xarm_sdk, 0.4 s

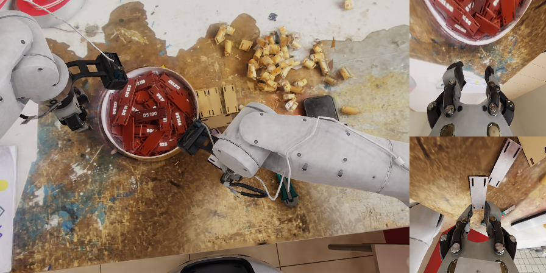R 384 -58 54, 1 3 -100, 74 -67 -1, 26. L 513 250 146, -1 0 -100, -94 -33 1, 45. Camera 239 27 820, 29 -3 -96, -12 -99 0
right.set_servo_cartesian([383.9, -57.8, 53.5, -179.5, -1.5, 47.7])
right.set_gripper_position(184)
left.set_servo_cartesian([512.8, 250.3, 145.8, 179.6, -0.1, -70.6])
left.set_gripper_position(322)

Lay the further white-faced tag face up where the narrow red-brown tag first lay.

right.set_servo_cartesian([355.0, -39.7, 26.7, -180.1, 0.0, 49.7])
right.set_gripper_position(0)
left.set_servo_cartesian([512.9, 250.2, 145.9, 179.6, -0.1, -70.6])
left.set_gripper_position(324)
